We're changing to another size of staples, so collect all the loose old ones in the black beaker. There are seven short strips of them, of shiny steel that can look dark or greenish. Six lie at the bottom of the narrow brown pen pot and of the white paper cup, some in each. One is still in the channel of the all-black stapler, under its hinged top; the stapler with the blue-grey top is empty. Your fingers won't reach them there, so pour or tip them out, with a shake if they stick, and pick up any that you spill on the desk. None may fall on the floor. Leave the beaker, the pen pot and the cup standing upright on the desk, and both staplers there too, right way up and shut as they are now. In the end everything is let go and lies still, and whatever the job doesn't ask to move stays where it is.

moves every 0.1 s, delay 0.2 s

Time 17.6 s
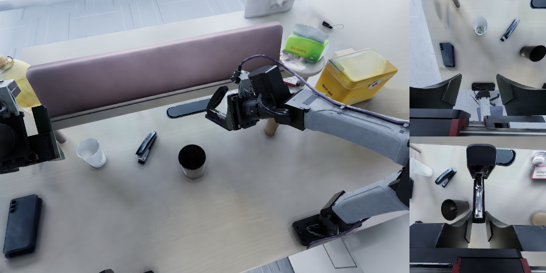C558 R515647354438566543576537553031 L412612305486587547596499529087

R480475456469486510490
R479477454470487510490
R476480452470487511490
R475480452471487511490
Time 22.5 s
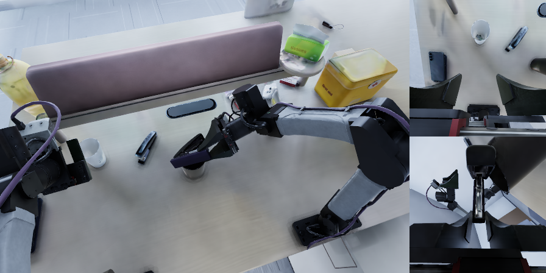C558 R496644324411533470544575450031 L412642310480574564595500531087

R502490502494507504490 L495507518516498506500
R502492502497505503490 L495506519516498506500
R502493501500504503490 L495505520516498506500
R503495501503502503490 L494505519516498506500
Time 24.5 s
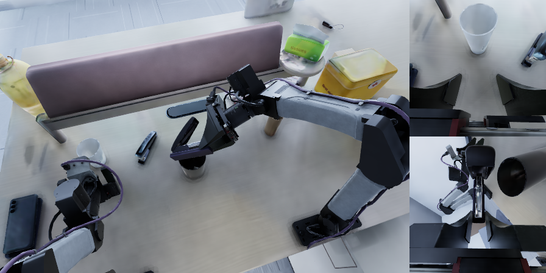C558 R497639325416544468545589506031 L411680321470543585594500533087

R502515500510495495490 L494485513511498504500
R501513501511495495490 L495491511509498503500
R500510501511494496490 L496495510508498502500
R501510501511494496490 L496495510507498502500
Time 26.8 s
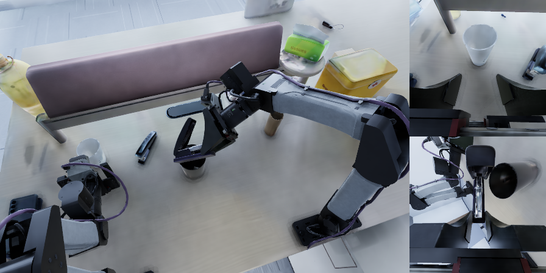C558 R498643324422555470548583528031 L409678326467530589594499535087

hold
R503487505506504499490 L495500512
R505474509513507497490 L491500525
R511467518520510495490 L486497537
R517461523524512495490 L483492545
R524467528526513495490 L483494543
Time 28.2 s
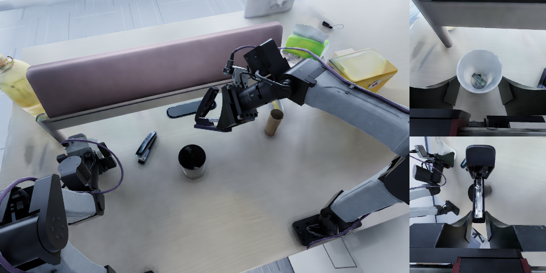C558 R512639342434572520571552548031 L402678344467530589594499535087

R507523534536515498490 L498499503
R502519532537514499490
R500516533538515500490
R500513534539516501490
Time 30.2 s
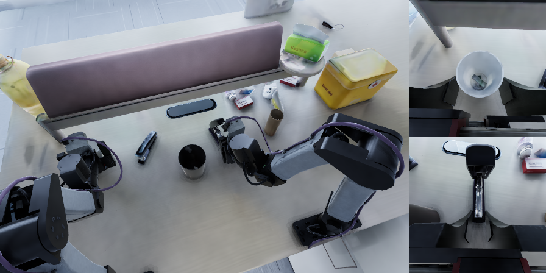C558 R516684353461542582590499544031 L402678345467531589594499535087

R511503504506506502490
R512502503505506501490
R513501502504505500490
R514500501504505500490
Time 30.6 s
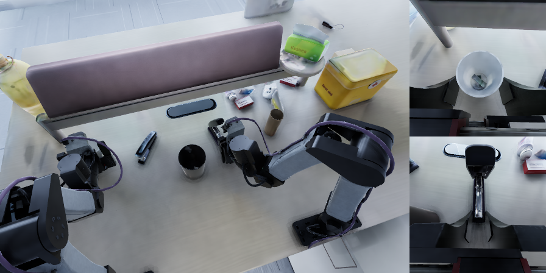C558 R515685354460539583590501543031 L402678345467531589594499535087

R514500501503505500490
R514500501503505500490
R514500501503505500490
R512499502503505500490
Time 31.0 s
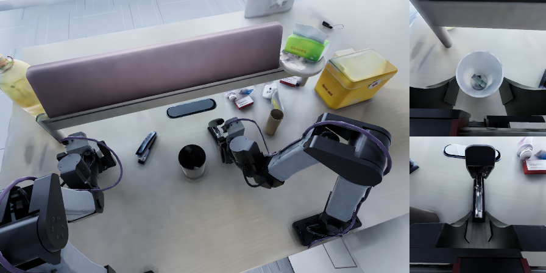C558 R515685354460539583590501543031 L402678345467531589594499535087

R509499502502504500490
R505498502502503500490
R503498502
R501498501
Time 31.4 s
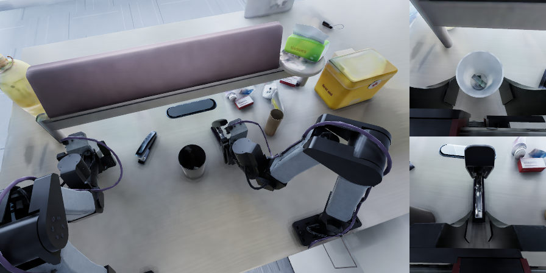C558 R518685354463538585592499540031 L402678345467531589594499535087

hold
R498499501
R498499500
R498499500
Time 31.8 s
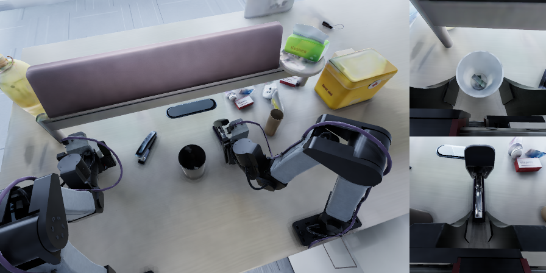C558 R519685355465537586592499539031 L402678345467531589594499535087

R498499500
R498499500
R498499500
R498499500
R498499500
R498499500
R498499500
R498499500
R498499500
hold
R499499500500500500540 L500500500500500500494
R499499500500500500540 L500500500500500500494
R499499500500500500540 L500500500500500500488
R501501500499500499519 L500500500500500500488
R501502500499500499514 L500500501500500500488
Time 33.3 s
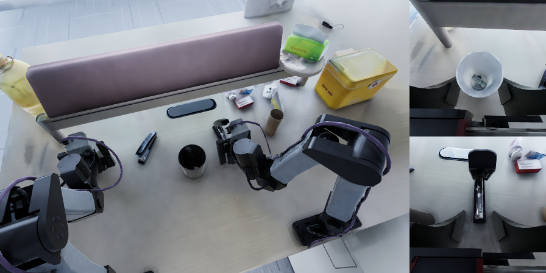C558 R518684355464536586592500539072 L402678345467531589594499535078

R501502500499500499506 L500500500500500500488
R501502500 L500500500500500500488
R501502500 L500500500500500500488
R501502500 L500500500500500500494
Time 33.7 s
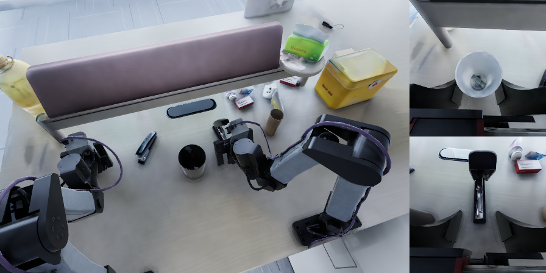C558 R518684355464536586592500539085 L402678345467530589594499535066

L500500500500500500494
R501487499498500498500 L500493500500500500494
R501472498497500498500 L500485500500500500504
R500457499496500499500 L500478500499502500500
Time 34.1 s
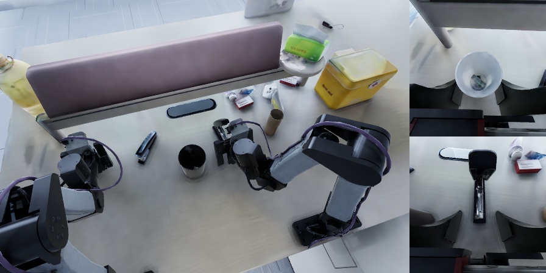C558 R518685355464537586592499539085 L402678345467530589594499535066

R500452500495500499500 L501472500499503501500
R502461499493500496500 L502471499497507503500
R504471498490499494500 L504478497494510505500
R506473499489500493500 L506483496492513506500
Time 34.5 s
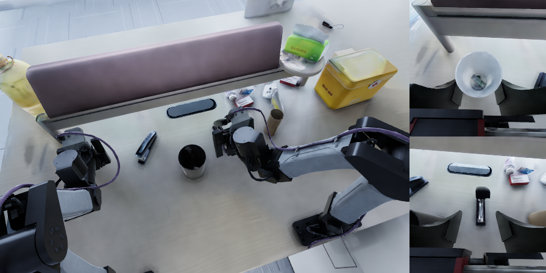C558 R516666356463536586592500539085 L401670346467528590594500534066

R506471501489500494500 L509485495491515506500
R506468502489500495500 L511485495491516506500
R507467503489500496500 L513484495492516506500
R515474510489500496500 L515484495492516506500
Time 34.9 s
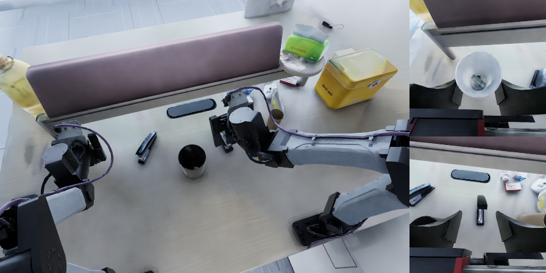C558 R515654358465543583592498539085 L402665346474531592597508525066

R522481515490499496500 L517485494492517506500
R527495521490499496500 L518485494492517507500
R526504524491498496500 L519485493493517507500
R513518520492496497500 L521487492493516507500
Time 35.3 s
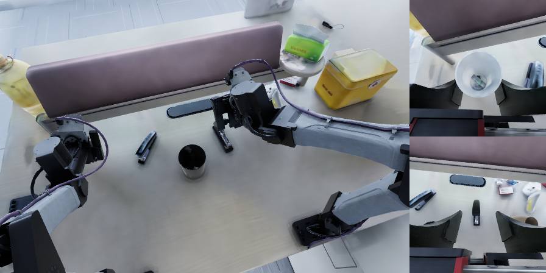C558 R520646366469550581593499536085 L405660347484534593598516511066

R500533515493495497500 L523489492493516506500
R495543502494495498500 L526490493492517506500
R496541494497496500500 L528490494493517506500
R503535484500497502500 L531491494493518506500
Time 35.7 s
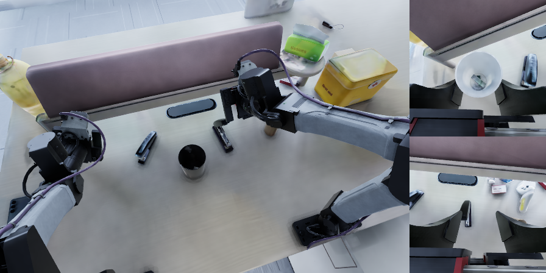C558 R524653371471558576593498537085 L408656346492538592597523499066

R506533477501498503500 L532493492493518506500
R507532475502498503500 L531493492493518507500
R504527477503499505500 L531493492494518507500
R500517488505500506500 L531492492494517507500
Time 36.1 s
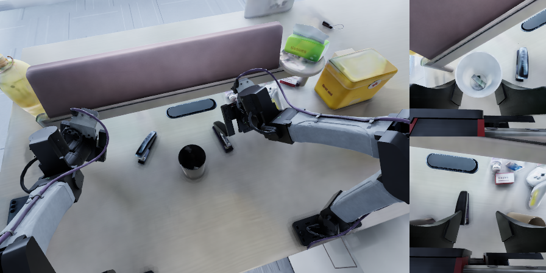C558 R528668364472562573592496539085 L415655345501543590594529485066

R498511496505501507500 L531493491494517506500
R498508498504501505500 L530493491494517506500
R500510498502501503500 L530493491494517506500
R501501497 L530494490494517506500
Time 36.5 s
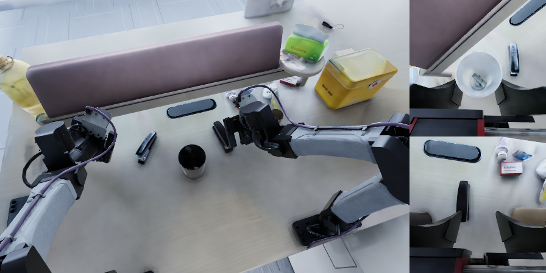C558 R528672361468558575592498540085 L422654345510548587589535471066

R501491497 L531494490494518506500
R501477497 L531494489494518506500
R501463497 L530494489494517506500
R501451498503502502500 L530495488493517506500
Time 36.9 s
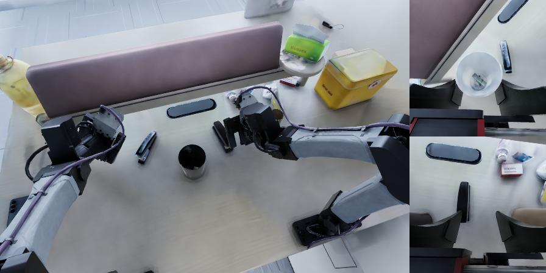C558 R528672361468558575592498540085 L428653345517553583582539458066

R504449497504503503500 L530496487493517506500
R513456494503503501500 L530496487493517506500
R520461493502503500500 L530498487492517505500
R531469493502504500500 L529500486492517505500
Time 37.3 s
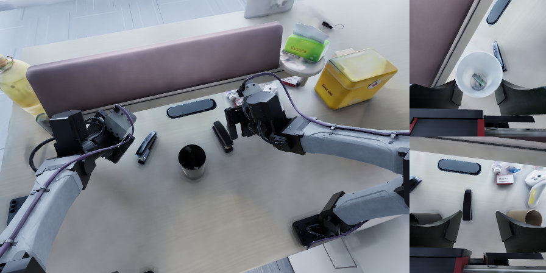C558 R528656361466553578592500540085 L435652344524558578572543446066

R539475493503504500500 L528502486492516505500
R546485493503504500500 L528505485491516505500
R548496490502502499500 L528507486490516506500
R547510486501500499500 L527507486490516506500
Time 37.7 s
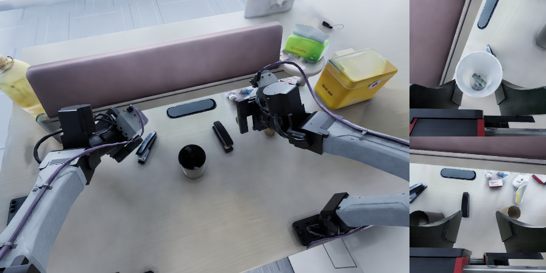C558 R538644361469547583594501535085 L442650343530562573561546436066

R544514486501498499500 L526508486489516506500
R539520486501497500500 L524509484489515507500
R534523488502496500500 L524509484489515507500
R526531489503496501500 L523509483489515507500
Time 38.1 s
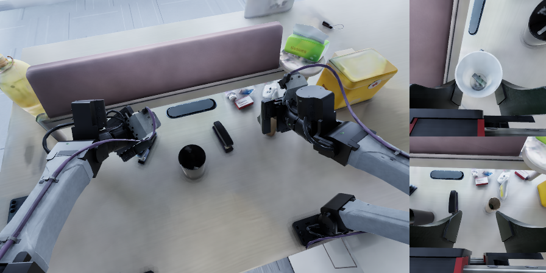C558 R554645358474545586595499530085 L449649343535567565548547426066

R519534493505496502500 L521510483489514508500
R510534497507496503500 L520511483489514508500
R505532501509496504500 L520512482489514509500
R498515504509496504500 L513511483490510507500
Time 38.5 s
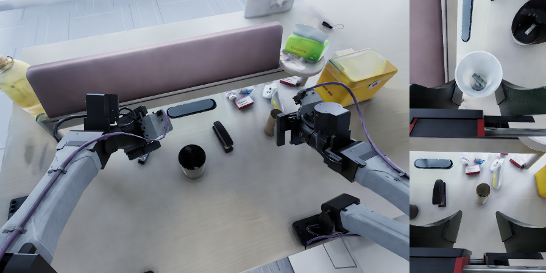C558 R565659353475547585596498529085 L457650342539572557534546418066

R497510507510497505500 L510511483491509506500
R497509509511497505500 L509511484491508506500
R500517506509498504500 L510511485491509506500
R499510505507498503500 L508510485492507505500
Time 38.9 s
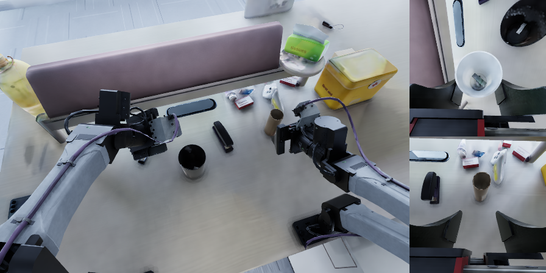C558 R566667353474543586596499530085 L461651341540576551524545414066

R495501509509498504500 L506509484492506505500
R494497511509498504500 L505508484492505504500
R496503508507498503500 L506507485492506504500
R497504506506498503500 L505508485492505504500
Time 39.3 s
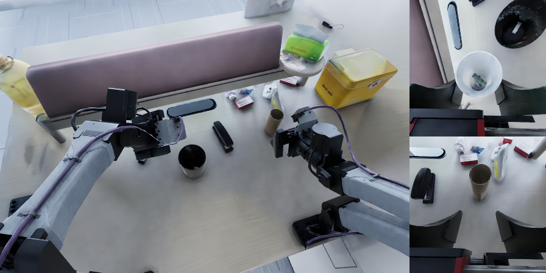C558 R566673355474542587596499529085 L463652341540579547518544412066

R497501507507499503500 L505508485492505504500
R497501506506499503500 L505508484492505504500
R497501505506499503500 L504507484493504503500
R497500504506499503500 L504507484493504503500
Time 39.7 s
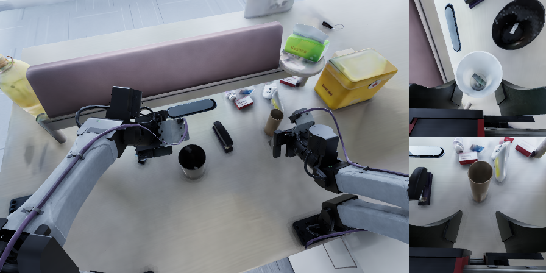C558 R566676356474541587596499529085 L465653341540580544514543411066

R498499503505499503500 L502507485493503503500
R498496501505499503500 L502507485493503503500
R499495500505499503500 L501506486493502502500
R499497499503499502500 L501506486493502502500
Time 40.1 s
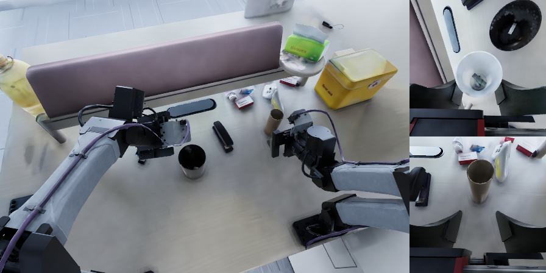C558 R565677358473539588596499529085 L466653340540581543512542410066

R500499498502499502500 L501506486493502502500
R500500498 L500506486494502502500
R500500498 L500506487494502502500
R499500498 L500505489495501501500
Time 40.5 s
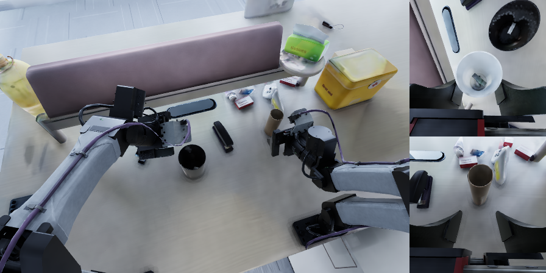C558 R566676358473536589596499529085 L466653339539582542511541409066

L500503493497501501500
L500501496
hold
hold
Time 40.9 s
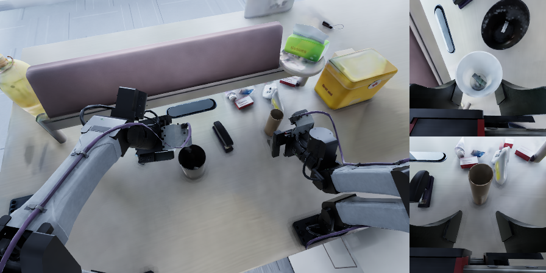C558 R565676357472535589595500530085 L466655337539584538509537408066

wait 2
R498502511 L503498501502500507500
R496504523 L506496502504500515500
R492503533 L508494502506499522500
R487491543505499501500 L505493503507498525500
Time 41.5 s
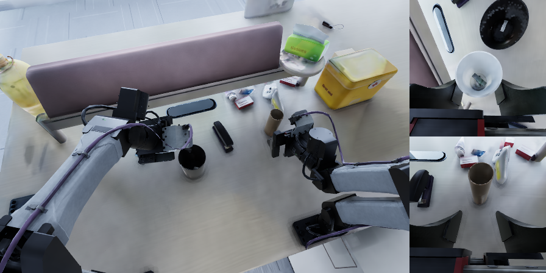C558 R566680357472540588595500530085 L468655336535586538505539408066

R484485546508499502500 L499496503507496527500
R485487545507499502500 L495498503507494528500
R489490532506500501500 L494499502507493528500
R493490520505500501500 L493498501507493528500
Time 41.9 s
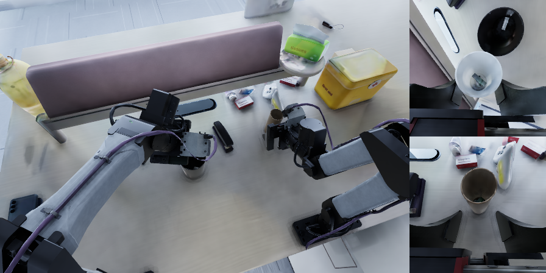C558 R563682369472539588595501530085 L473653336515589544490545411066

R496490511504500500500 L493496501508493526500
R497492509503500500500 L492495502508493524500
R497492509 L491495501507493522500
R497492509 L492494502507493520500
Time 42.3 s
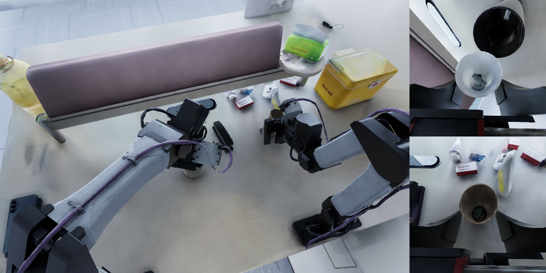C558 R562681372472538588595501530085 L475653336493587549478547415066

R497494507 L492494501507494518500
R499497504 L493494500506494517500
L493494500506495516500
L495494500506495516500
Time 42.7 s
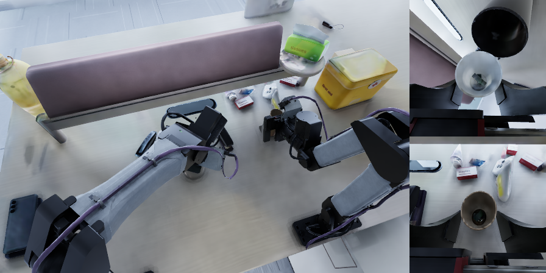C558 R561679374472535589595501530085 L476652336479581554470547417066

L495494499506495516500
L495494499506495517500
L495494499506495517500
L495493498506495517500
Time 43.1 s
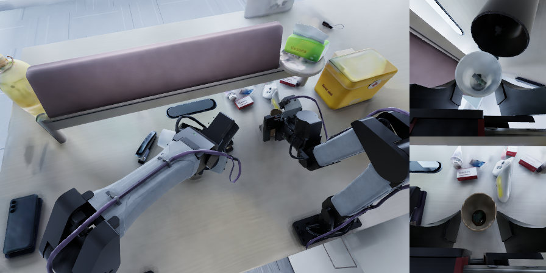C558 R561679374472535589595500530085 L477651336468575557464547419066

L495493498506496517500
L496492498506496517500
L496492498506496518500
L497492498506496519500
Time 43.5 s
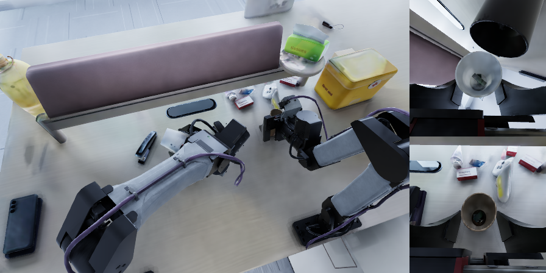C558 R561679374472535589595500530085 L479651336458568560458545421066

L498492496507496521500
L499491495507497522500
L500490495507497523500
L500489495508497524500
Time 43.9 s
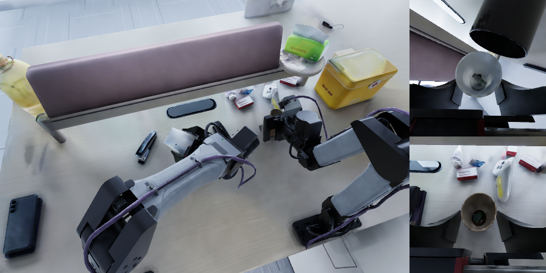C558 R561679374472535589595500530085 L481650336448558563452541422066

L499489496508497523500
L498489495507498523500
L497489496506498520500
L497488496506499518500
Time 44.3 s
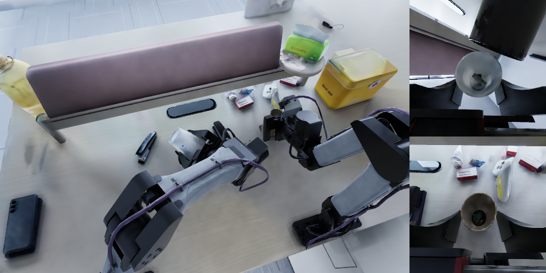C558 R561679374472535589595500530086 L484650335439546565447536424066

L494489497504499511500
L491491498502500506500
L489493500500500500500
L486494500499500495500
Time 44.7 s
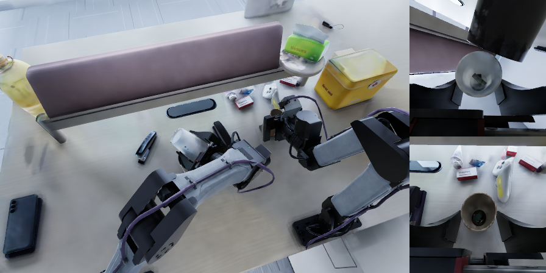C558 R561679374472535589595500530086 L484649335435539565445534424066

L483495500498500489500
L480496501496499484500
L478500503495499479500
L479505504494499477500
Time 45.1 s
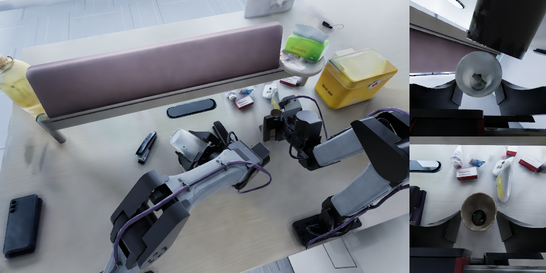C558 R561679374472535589595500530086 L483648334439545565447538424066

L481509503493500475500
L484511503492500474500
L486512502492501473500
L488512502492501472500
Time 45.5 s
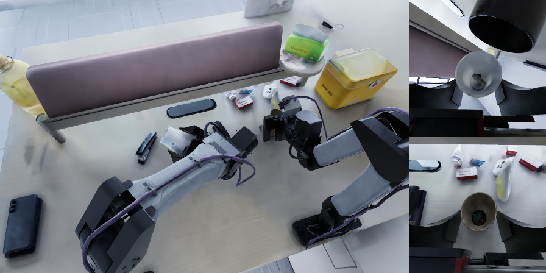C558 R561679374472535589595500530086 L477648336451562561458545421066

L489511501493501472500
L491510501493501471500
L492510501493501471500
L493510501493502471500
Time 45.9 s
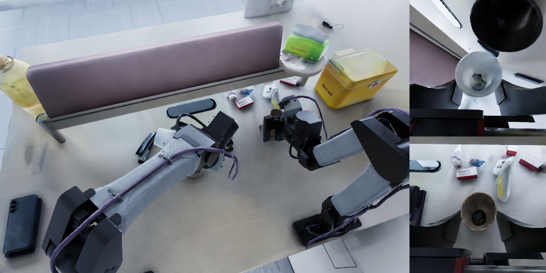C558 R561679374472535589595500530086 L473650337469578555471548417066

L495509500493502470500
L496508500494502470500
L498507500494502469500
L500507499494503470500
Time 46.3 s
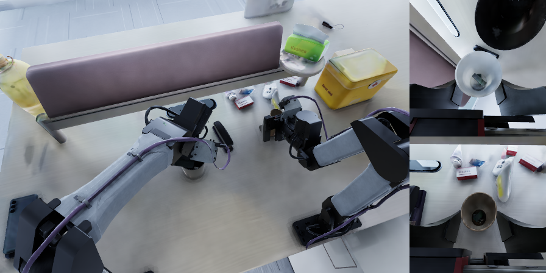C558 R561679374472535589595500530086 L469652337490587549485547413066

L504505499496503477500
L506505498497503476500
L505505498497503474500
L503503498498502478500
